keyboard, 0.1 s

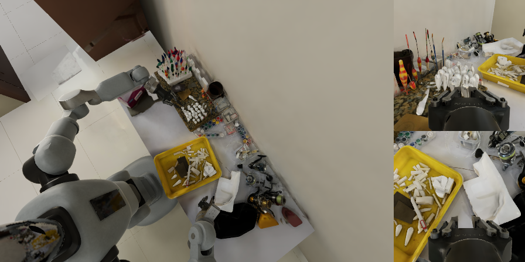R 71 979 -192, 18 95 24, 81 0 -58, 29. L -87 1029 324, 78 37 -50, -53 -2 -84, 17. Camera 1141, 0 99 17, 100 0 0

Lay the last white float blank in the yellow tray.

L> a5 f7 s17 q1 j3 x4
